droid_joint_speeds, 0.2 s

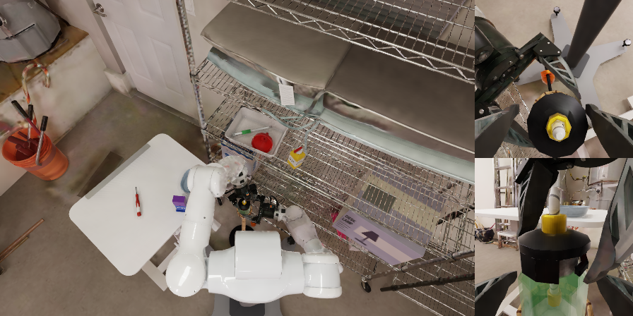R joints -80 -68 58 -62 20 -26 57, 369 23 -64, 21 97 -10, 98 -21 0, 87. L joints 165 98 -105 -71 -57 -38 -38, 369 20 -18, -35 -19 -92, -48 88 1, 81. Camera -100 42 1297, 49 1 -87, 1 -100 -1

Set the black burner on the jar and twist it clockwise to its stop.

[0.01, -0.01, 0.00, 0.02, 0.00, 0.00, 0.01, 0.00, 0.00, 0.00, 0.00, 0.00, 0.00, 0.00, 0.00, 0.07]
